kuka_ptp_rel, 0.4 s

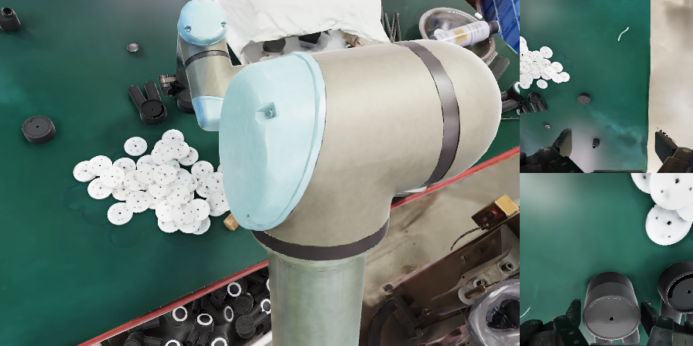R joints 91 -56 101 -155 -91 0, 696 -117 41, 34 1 -94, -2 100 0, 66. L joints 72 -128 111 -103 -82 -16, 372 322 447, 51 0 -86, -2 100 -1, 87. Camera 82 7 781, 44 -26 -86, -28 -95 14

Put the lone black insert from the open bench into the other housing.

R: PTP_REL {A1 4.26, A2 -2.15, A3 -5.13, A4 9.97, A5 -1.18, A6 4.09}
R: GRIP(65.9)
